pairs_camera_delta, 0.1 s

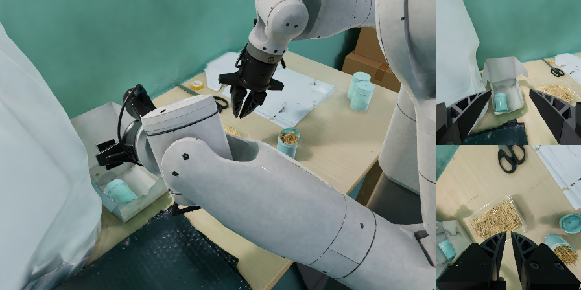R 54 -74 810, -26 69 67, 95 6 31, 10. L -142 -10 589, -44 -6 89, 84 -37 40, 80. Camera 616, 0 -73 -68

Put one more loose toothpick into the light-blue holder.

R: position x=-10 y=+4 z=+6 rotation rx=+8.1 ry=-3.7 rz=-5.5 grip=-1
